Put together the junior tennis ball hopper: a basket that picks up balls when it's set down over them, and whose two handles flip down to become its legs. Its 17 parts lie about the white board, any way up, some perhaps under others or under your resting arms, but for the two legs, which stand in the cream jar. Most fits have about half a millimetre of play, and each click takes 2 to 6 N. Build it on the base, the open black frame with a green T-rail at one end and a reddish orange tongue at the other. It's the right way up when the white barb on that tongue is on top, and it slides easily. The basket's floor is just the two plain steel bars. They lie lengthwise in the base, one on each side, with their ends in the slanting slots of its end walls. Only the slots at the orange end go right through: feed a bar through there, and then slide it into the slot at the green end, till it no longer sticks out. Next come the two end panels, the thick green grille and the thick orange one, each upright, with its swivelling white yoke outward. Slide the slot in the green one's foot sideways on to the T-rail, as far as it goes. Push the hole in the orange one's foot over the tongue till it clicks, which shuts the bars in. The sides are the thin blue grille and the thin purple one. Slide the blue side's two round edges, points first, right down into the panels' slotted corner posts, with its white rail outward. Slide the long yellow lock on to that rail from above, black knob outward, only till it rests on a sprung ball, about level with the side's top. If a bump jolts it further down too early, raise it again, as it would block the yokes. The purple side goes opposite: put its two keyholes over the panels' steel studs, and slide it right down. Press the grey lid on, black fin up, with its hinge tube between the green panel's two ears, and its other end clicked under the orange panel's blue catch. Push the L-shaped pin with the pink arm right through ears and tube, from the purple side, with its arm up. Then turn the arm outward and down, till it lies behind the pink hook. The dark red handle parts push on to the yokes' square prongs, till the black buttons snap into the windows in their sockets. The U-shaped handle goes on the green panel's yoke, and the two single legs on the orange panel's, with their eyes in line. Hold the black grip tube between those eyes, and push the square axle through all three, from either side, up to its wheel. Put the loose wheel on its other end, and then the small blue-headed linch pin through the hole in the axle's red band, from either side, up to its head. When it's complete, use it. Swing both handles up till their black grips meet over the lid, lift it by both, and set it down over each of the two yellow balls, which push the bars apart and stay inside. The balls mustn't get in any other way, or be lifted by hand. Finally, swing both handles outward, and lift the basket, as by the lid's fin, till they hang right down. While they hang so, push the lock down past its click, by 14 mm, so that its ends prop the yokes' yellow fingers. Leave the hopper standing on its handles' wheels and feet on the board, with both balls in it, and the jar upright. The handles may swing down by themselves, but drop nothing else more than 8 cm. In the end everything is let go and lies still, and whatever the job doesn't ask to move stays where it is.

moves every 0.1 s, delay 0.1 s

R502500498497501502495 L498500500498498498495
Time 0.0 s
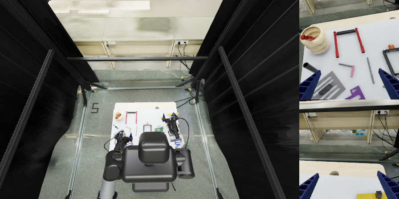C566 R555811353485527595599503515104e573772222 L443810301510557582599503486104e432748182

R504500497494503504495 L496500501495496496495
R509499494491505506492 L491498504492493494493
R511499490488507509495 L487498506490491492495
R515497488487507510493 L483497507490490491492
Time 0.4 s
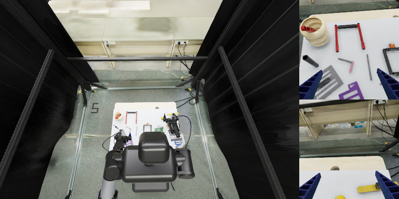C566 R556811351487535593599509511097e573772221 L441811301509563577600496492098e432750184

R517496486487507509495e518495501 L481496508490490491494e478513521
R521497484487507508492e525493502 L478496509490490492492e471511525
R521496484487506508494 L476497509490491492495
R523496482487506509492 L473497509490491492493
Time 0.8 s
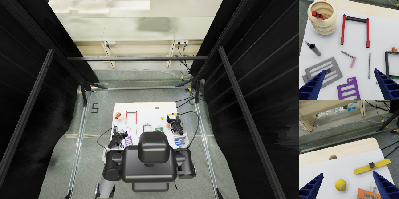C566 R564812344490555583597525495087e579770222 L433811303508575566597479511087e423756193

R525496482487507509495 L470498509489490492495
R527497480487507508500 L470498510489490492500
R527496480487507508500 L470499510489490492500
R527496480487507509500 L470499510489490492500
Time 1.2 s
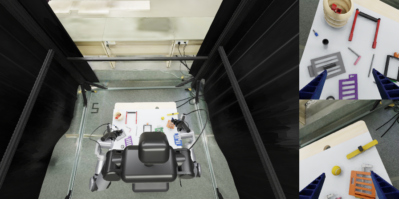C566 R574811335490570570591535479081e587766224 L422811305511583554591469529082e412758205

R527496480487507509500 L470498510489489492500
R528498480486507508500 L471498509489489492500
R527498480486507508500 L473499508489490491500
R525498482487507509500 L476499507489490491500
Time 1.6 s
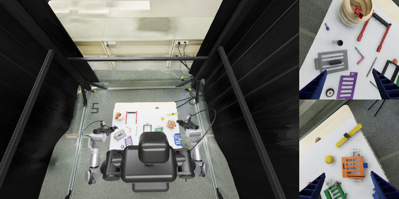C566 R584811326486582555583540462081e596762227 L411810308516590542580464547082e403758217

R523498484488507508500 L479499507489490492500
R516498491492505504500 L487499505493494495500
R512499492493504504500 L490499504494494495500
R510499491491504506500 L492500502493493494500
